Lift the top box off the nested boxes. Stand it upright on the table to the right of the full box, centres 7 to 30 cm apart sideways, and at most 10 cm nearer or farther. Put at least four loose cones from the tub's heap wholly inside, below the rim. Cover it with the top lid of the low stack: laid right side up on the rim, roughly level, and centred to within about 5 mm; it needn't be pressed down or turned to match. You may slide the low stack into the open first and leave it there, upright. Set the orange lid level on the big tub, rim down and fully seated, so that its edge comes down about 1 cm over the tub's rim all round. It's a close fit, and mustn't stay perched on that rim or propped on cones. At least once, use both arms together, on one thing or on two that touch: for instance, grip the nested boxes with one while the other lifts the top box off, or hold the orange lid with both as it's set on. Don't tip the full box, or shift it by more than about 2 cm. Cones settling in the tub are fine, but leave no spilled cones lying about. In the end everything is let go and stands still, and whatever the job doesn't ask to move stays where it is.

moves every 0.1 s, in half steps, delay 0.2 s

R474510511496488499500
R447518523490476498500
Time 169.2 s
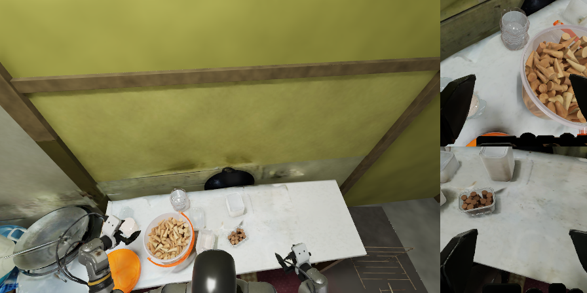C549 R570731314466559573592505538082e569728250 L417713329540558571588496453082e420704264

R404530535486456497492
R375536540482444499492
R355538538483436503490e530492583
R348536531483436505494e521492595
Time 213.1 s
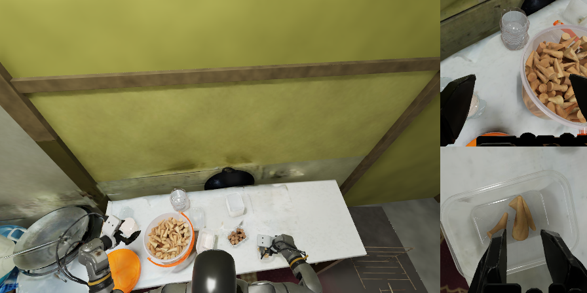C549 R559775327472595512517493598030e581713278 L417713329540558571588496453082e420704264

hold
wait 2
R498482500
R494462501
R461454501504490501500
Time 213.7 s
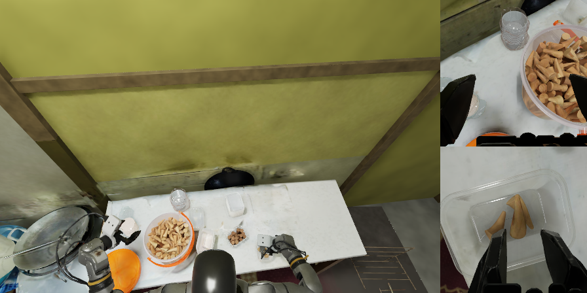C549 R560774327472595513517492598030e581713278 L417713329540558571588496453082e420704264

R429460501509478506500
R410466502511472506500
R411470500511472504500
R396464499512466502500
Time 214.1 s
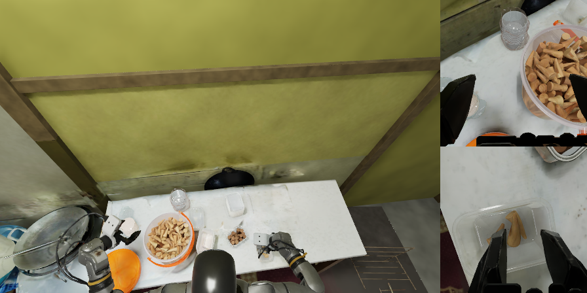C549 R553767328471595514509488599030e581711279 L417713329540558571588496453082e420704264

R387458497514460503500
R374446499516454501500
R370442497514452501500
R368436498514448499500
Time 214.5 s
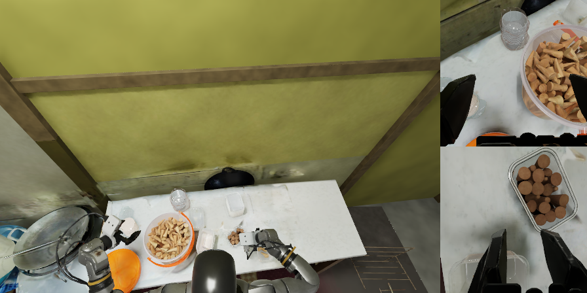C549 R534759330465592517488478597030e578712286 L417713329540558571588496453082e420704264

R373436495515448497500
R376434498515446495500
R378432500515446495500
R379436504518448493495
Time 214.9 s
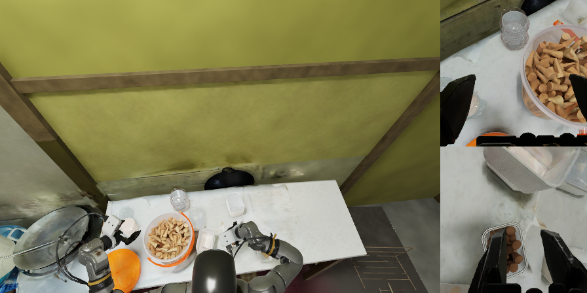C549 R510745331458589516459466584030e568712303 L417713329540558571588496453082e420704264

R375438505520446493495
R369448506520446493495
R363458505521448494500e382440531
R359484505523454496500e380452512
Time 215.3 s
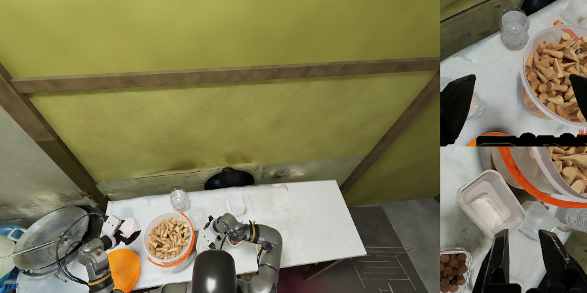C549 R486732331455588512433457561026e550705316 L417713329540558571588496453082e420704264

R356508500523460498500
R371540495518472499500
R384552499520480500500
R418548503516490501500
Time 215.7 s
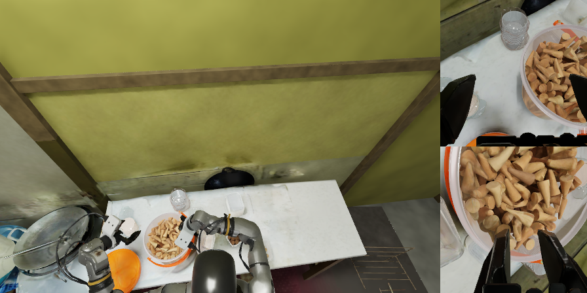C549 R461729330452587510419452534025e529699319 L417713329540558571588496453082e420704264

R442540504514494501500
R473520505508498499500
R487508504506498499500
R494500499
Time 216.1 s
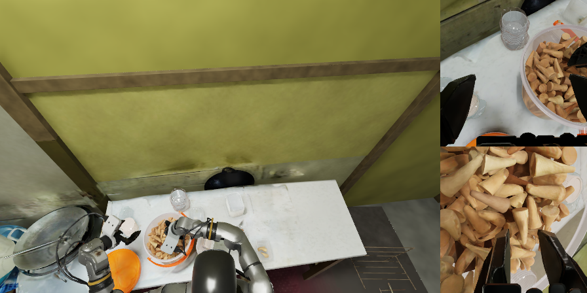C549 R447737330451586514418449525025e516700315 L417713329540558571588496453082e420704264

R494500497
R497500495
R497500495
R497498495
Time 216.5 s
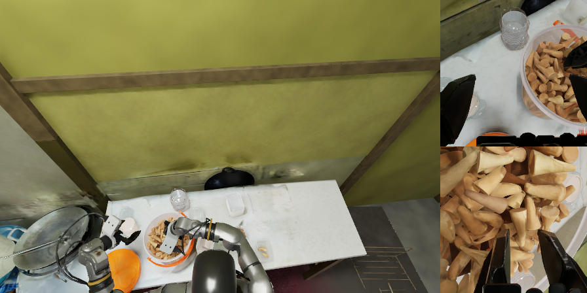C549 R446738331450586515418448525025e515701314 L417713329540558571588496453082e420704264

hold
hold
hold
hold
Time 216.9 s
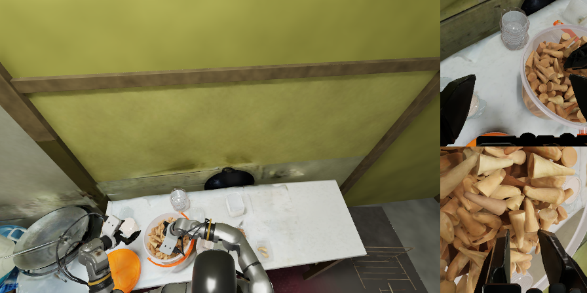C549 R446737330451586515418448523025e515700314 L417713329540558571588496453082e420704264

R493514503
R489526504
R488530508
R493526507
R493524505
